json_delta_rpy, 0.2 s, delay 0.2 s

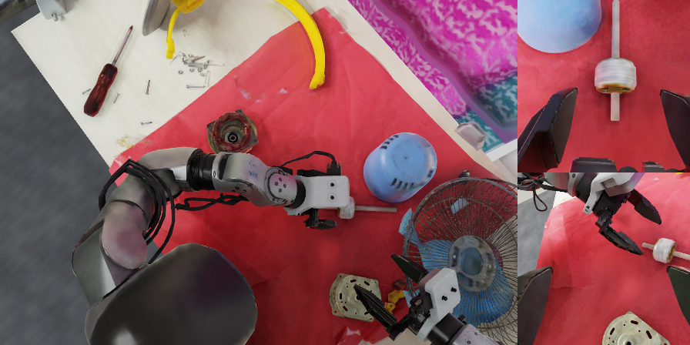R 270 -121 165, -4 92 -38, 91 -12 -40, 81. L 316 5 55, 49 -51 -71, -71 -70 1, 64. Camera 123 -13 949, 15 16 -98, 74 -67 0

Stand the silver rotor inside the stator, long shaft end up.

{"right": {"grip": 1.00}, "left": {"position": {"x": 10.1, "y": -7.5, "z": -12.2}, "rotation": {"roll": -0.1, "pitch": 0.0, "yaw": 0.2}, "grip": 0.79}}
